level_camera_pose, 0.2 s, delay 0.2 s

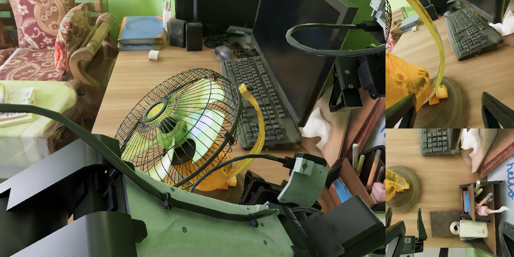R 253 255 336, -3 89 45, 100 2 3, 98. L 129 419 322, -5 30 95, 94 34 -5, 69. Camera 560, -1 67 74, 100 1 0
R563564334497589545600502503098 L532605330495530595594534495069

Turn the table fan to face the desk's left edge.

L533605331495530595594533494070
